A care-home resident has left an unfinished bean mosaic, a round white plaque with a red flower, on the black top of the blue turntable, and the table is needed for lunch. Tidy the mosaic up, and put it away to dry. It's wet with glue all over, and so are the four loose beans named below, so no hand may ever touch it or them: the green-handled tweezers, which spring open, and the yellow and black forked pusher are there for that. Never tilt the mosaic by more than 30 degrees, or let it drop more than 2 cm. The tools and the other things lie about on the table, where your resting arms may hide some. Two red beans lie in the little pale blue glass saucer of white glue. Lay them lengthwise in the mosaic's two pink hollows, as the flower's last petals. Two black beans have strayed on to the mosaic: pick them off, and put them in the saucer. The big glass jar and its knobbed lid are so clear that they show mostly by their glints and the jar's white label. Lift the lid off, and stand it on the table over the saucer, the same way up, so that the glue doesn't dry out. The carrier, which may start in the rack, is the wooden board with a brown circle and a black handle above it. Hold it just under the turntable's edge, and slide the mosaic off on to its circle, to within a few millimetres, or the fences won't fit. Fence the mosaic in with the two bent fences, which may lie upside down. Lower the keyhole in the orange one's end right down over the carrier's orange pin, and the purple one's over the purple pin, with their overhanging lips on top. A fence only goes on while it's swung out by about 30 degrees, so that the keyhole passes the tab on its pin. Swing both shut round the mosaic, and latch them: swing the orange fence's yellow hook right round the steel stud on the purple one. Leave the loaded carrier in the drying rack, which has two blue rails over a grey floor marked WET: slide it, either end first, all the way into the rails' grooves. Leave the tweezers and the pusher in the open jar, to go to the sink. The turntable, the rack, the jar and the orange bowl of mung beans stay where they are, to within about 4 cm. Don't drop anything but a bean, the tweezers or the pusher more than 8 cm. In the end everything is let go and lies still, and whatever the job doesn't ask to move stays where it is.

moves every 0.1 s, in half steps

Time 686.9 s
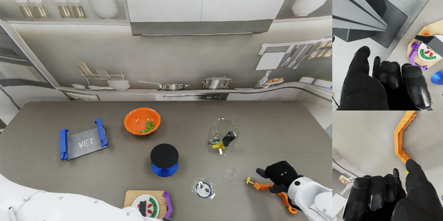C545 R593665317499600499501499400030e615567225 L504654257505573432547558566030e408588275

R507502504
hold
Re499508494
Re499508494
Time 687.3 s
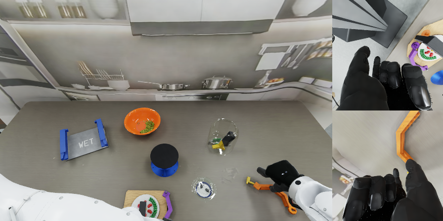C545 R594665318499600500501500400030e615568225 L504654257505573432547558566030e408588275

hold
hold
hold
hold
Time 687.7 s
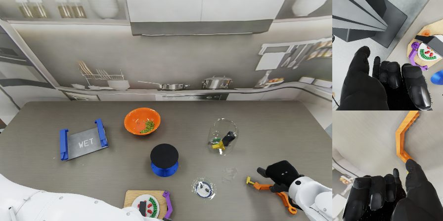C545 R594666318499600500500500400030e615568225 L504654257505573432547558566030e408588275

hold
hold
R499524498500504498500
R499548496
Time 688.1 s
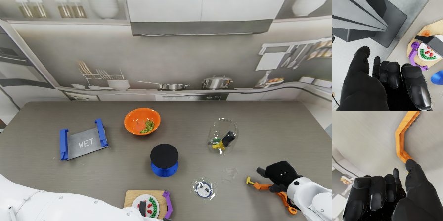C545 R594668318500600501499500400030e615570225 L504654257505573432547558566030e408588275

R500550492
R504538493
R496524501500502500481
R485520502498502500481
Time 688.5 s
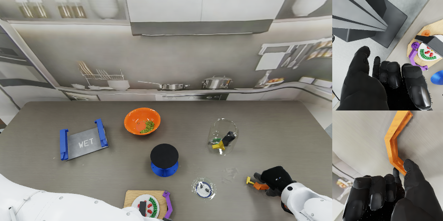C545 R593675317500600500498500400017e613575227 L504654257505573432547558566030e408588275

R489512501498500500480
R498504501500500500489
R504500501500500500493
R502500500500500500493
R502500500500500498493
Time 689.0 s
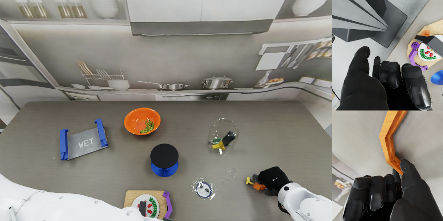C545 R592676318500600499498499400010e613575227 L504654257505573432547558566030e408588275

R504480501
R502460500
R501446502
R499444506
